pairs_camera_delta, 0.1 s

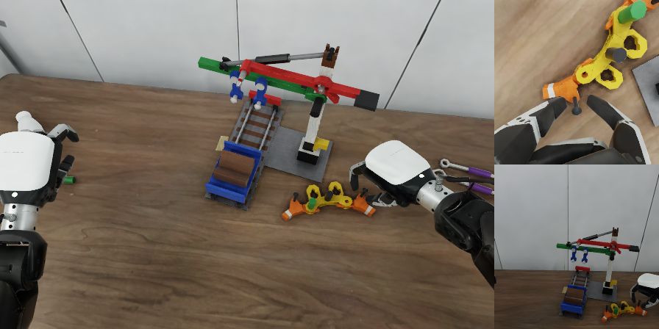R 235 58 785, -8 44 89, -66 -70 28, 22, tips -8 134 177, -5 177 172, -12 129 110, -34 125 105, -51 127 109. L -326 -29 716, 20 -14 97, 25 -95 -19, 25, tips 52 133 169, 48 179 163, 41 132 105, 62 128 97, 78 128 96. Camera 759, -1 -47 -88

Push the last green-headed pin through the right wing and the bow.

R: position x=+0 y=-5 z=-12 rotation rx=+0.2 ry=+0.5 rz=+0.0 grip=+5 thumb thumb_x=+0 thumb_y=+1 thumb_z=+0 index index_x=+0 index_y=-1 index_z=+0 | L: position x=-4 y=+9 z=+3 rotation rx=-2.7 ry=-5.1 rz=+0.4 grip=+6 index index_x=+0 index_y=-1 index_z=+0
